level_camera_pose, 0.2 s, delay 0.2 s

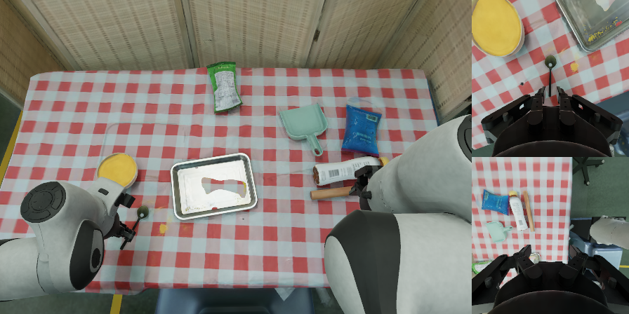R 216 545 94, 2 100 0, -2 0 -100, 85. L -306 780 106, 0 100 0, 91 0 -43, 25. Camera 861, -1 93 37, 100 1 0
R554636274502600500498500400085 L424695276500600500591500457025

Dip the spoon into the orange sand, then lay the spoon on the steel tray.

L423699276500600500590500457025
